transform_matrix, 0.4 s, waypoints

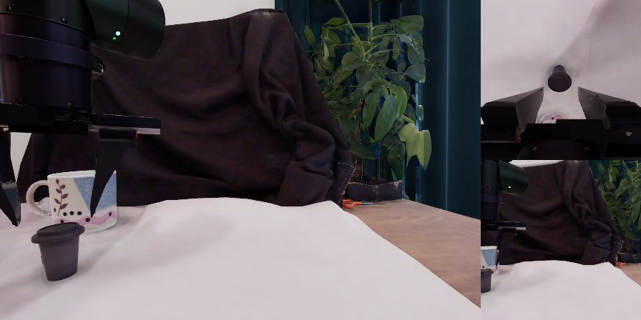R 276 -154 61, 17 11 -98, -49 87 1, 49. Camera 66 -309 105, 100 -3 -2, -3 -100 -2
matrix: -0.854 -0.493 0.167 0.276 -0.481 0.870 0.111 -0.154 -0.200 0.014 -0.980 0.061; gripper: 0.049

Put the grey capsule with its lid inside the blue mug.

matrix: -0.854 -0.492 0.168 0.276 -0.479 0.871 0.110 -0.154 -0.200 0.013 -0.980 0.042; gripper: 0.048
